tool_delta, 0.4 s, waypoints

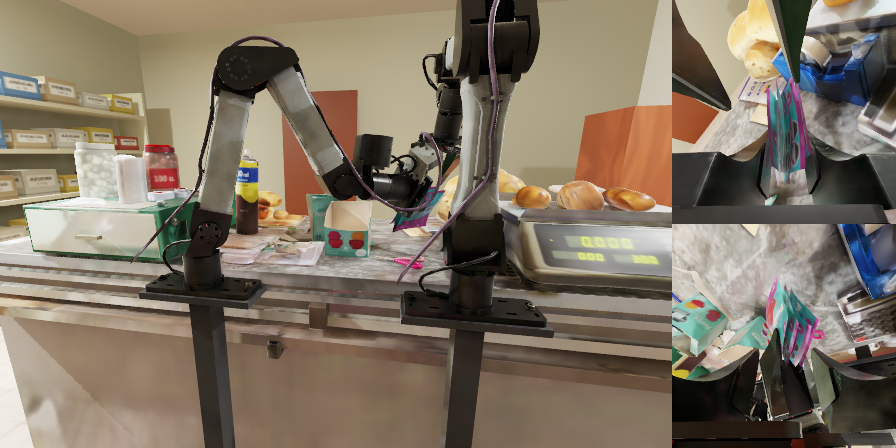R 225 52 749, -4 95 30, 66 25 -70, 62. L 198 112 737, 81 10 58, 45 53 -72, 32. Camera 243, 0 22 97, 100 0 0

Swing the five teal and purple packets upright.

R493520480509495530501 L500502497490501481468
